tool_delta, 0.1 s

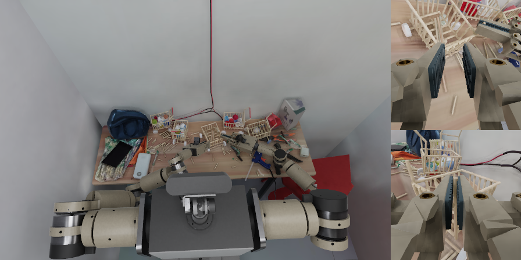R 137 1133 657, -84 24 49, 49 -7 87, 3. L 39 1090 589, 44 66 61, 89 -38 -23, 17. Camera 1267, -1 85 52, 100 2 0

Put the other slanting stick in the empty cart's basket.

R500500500500500500498 L461484549505504522501
